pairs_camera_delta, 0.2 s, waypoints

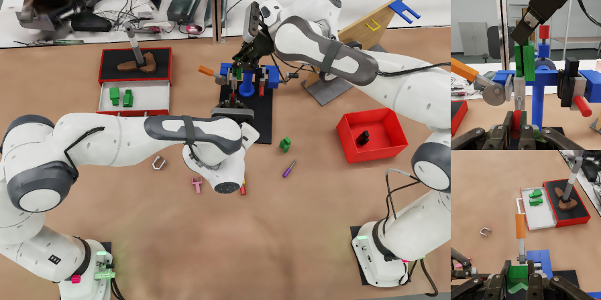R 34 -278 1062, -63 24 73, 12 -91 40, 25. L 25 -170 1121, 7 -77 63, 100 6 -4, 13. Camera 1267, -1 -41 -91

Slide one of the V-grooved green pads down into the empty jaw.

R: position x=-1 y=+1 z=+2 rotation rx=+0.0 ry=-0.5 rz=-1.2 grip=-25 | L: position x=+0 y=+0 z=+0 grip=-13
